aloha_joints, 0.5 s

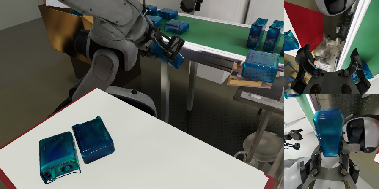R joints -52 25 29 -131 66 5 40, 239 -252 163, 18 71 -68, -39 -58 -71, 52. L joints 124 80 -125 -107 94 -15 46, 309 56 197, -22 -19 -96, 23 94 -24, 120. Camera 437 -924 501, -29 74 -61, 94 33 -5
[2.157, 1.397, -2.176, -1.862, 1.638, -0.254, 0.801, 0.99, -0.900, 0.436, 0.512, -2.283, 1.144, 0.094, 0.702, 0.43]

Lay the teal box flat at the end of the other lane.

[2.258, 1.529, -2.275, -1.645, 1.543, -0.301, 0.836, 1.00, -0.931, 0.216, 0.482, -2.234, 1.123, -0.018, 0.655, 0.10]
